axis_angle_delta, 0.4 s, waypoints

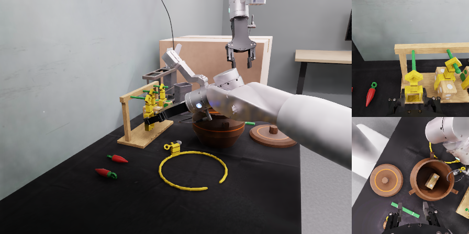R 439 -90 233, -19 32 -93, 85 53 0, 42. L 648 108 91, 90 3 -43, 4 -100 0, 34. Camera 275 695 364, 42 -83 -37, -90 -44 -2

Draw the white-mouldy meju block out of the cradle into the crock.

right position: 0.0 0.0 0.0; rotation: -0.44 -0.33 0.83 0.1; gripper: 4.3
left position: 1.2 0.0 0.0; rotation: -0.94 -0.10 -0.31 0.1; gripper: 2.9
